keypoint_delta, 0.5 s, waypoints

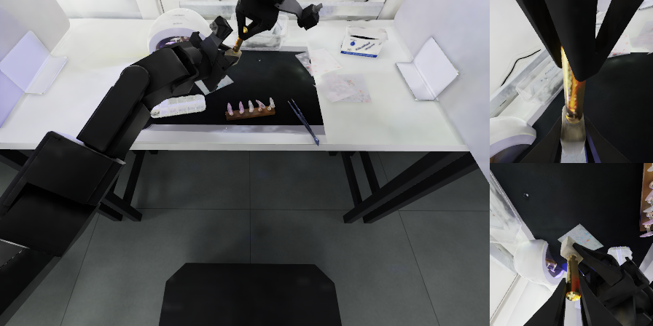R 1 246 450, -35 89 29, -20 23 -95, 14. L -30 312 469, 63 28 72, 58 45 -68, 20. Base. Camera 390, 0 86 50, 100 -1 0

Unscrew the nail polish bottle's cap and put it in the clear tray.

R502487497493501485516501514 L498501502495493507509504491 B500500500
